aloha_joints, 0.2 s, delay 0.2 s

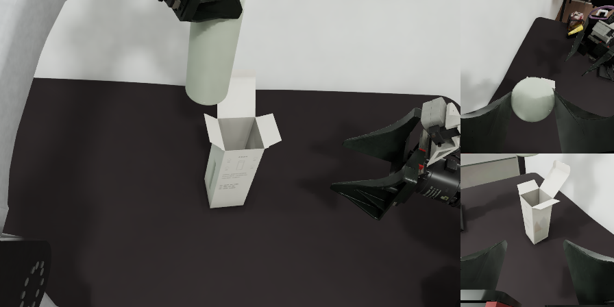R joints 23 44 18 22 -38 -2, 217 -102 208, 47 88 -5, 88 -47 -1, 87. L joints -13 85 111 -57 51 26, 304 110 421, 34 -88 -33, -94 -35 -2, 59. Camera -119 194 687, 58 -20 -79, -11 -98 17
[-0.233, 1.491, 1.938, -0.993, 0.897, 0.460, 0.68, 0.409, 0.764, 0.321, 0.380, -0.671, -0.029, 1.00]

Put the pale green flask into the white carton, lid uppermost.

[-0.409, 1.545, 1.924, -0.907, 0.778, 0.367, 0.21, 0.409, 0.764, 0.321, 0.380, -0.671, -0.029, 1.00]
